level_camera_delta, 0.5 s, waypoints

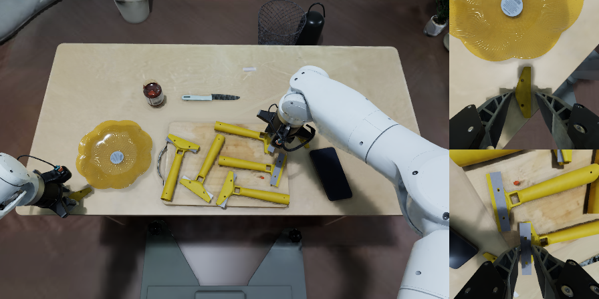R 163 785 362, -8 100 5, -90 -9 42, 17. L -409 830 193, 13 98 12, 68 0 -74, 39. Camera 851, 2 93 38, 100 -2 0

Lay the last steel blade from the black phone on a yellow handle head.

R489508506500500500496 L499507500500500500499
